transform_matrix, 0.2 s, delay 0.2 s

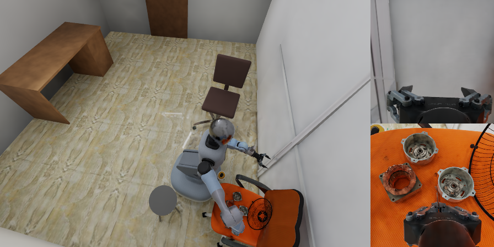R 379 -306 9, 11 44 -89, 99 -9 8, 3. L 544 199 169, 96 -16 -23, -16 -99 1, 103. Camera 20 -667 1760, -21 52 -83, 93 37 0
right matrix: 0.040 0.993 0.113 0.379 0.893 -0.086 0.441 -0.306 0.448 0.083 -0.890 0.009; gripper: 0.003
left matrix: 0.234 -0.158 0.959 0.544 -0.023 -0.987 -0.157 0.199 0.972 0.014 -0.234 0.169; gripper: 0.103

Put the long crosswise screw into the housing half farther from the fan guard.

right matrix: 0.172 0.976 0.134 0.371 0.888 -0.213 0.408 -0.313 0.427 0.049 -0.903 0.066; gripper: 0.000
